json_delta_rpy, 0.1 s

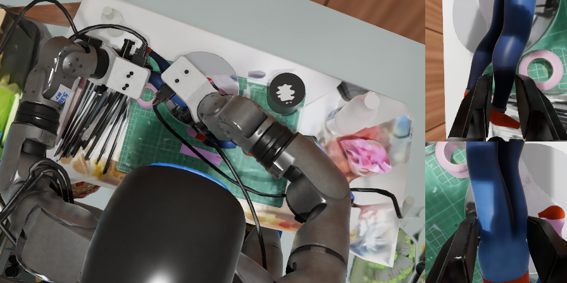R 264 82 50, 22 43 -87, 89 -46 0, 38. L 287 174 58, 27 -54 -80, -92 10 -37, 19. Camera 66 -20 942, 16 5 -99, 31 -95 0

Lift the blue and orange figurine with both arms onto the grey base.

{"right": {"position": {"x": 4.6, "y": 2.2, "z": 0.1}, "grip": 0.33}, "left": {"position": {"x": 4.3, "y": 2.4, "z": -0.1}, "grip": 0.07}}
